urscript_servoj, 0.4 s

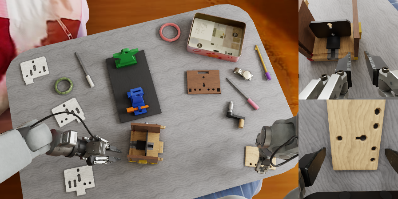R joints -116 -40 21 127 -111 24 -7, 210 -349 42, 0 0 -100, -92 39 0, 87. L joints 136 46 -56 -98 -55 -26 37, 324 106 114, -23 -68 -69, -95 31 1, 20. Camera 106 63 1254, 31 -9 -95, -26 -97 0
servoj([-2.0292, -0.6993, 0.3726, 2.2094, -1.9294, 0.4172, -0.1211]) # right
rq_move(35) # right
servoj([2.3808, 0.7953, -0.9768, -1.7035, -0.9610, -0.4476, 0.6491]) # left
rq_move(204) # left

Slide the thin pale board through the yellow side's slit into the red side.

servoj([-2.0359, -0.6979, 0.3759, 2.2069, -1.9297, 0.4173, -0.1246]) # right
rq_move(45) # right
